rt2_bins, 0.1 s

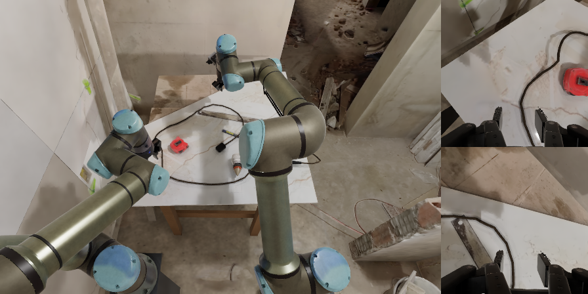R 808 -8 1049, 34 0 -94, 67 -71 24, 45. L 386 278 1039, 17 0 -99, 81 -58 14, 44. Camera -122 15 1898, 56 -1 -83, 0 -100 1

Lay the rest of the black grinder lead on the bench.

0 118 115 140 128 128 128 128 121 129 139 128 128 128 128
